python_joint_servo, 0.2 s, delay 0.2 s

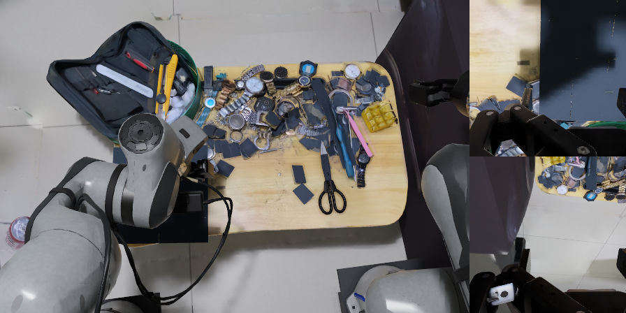R joints -3 -64 -6 -160 -3 126 -7, 354 -353 417, 50 -1 -86, -3 100 -3, 88. L joints -22 -15 -9 -164 -15 150 -11, 309 118 124, -1 -8 -100, 10 99 -8, 88. Camera 71 33 1222, 24 -3 -97, -13 -99 0
right.servo_j([-0.055, -1.109, -0.104, -2.788, -0.051, 2.204, -0.123])
right.gripper.move(0.088)
left.servo_j([-0.377, -0.269, -0.161, -2.866, -0.253, 2.615, -0.193])
left.gripper.move(0.088)

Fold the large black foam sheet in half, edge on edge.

left.servo_j([-0.467, -0.082, -0.230, -2.883, -0.337, 2.728, -0.255])
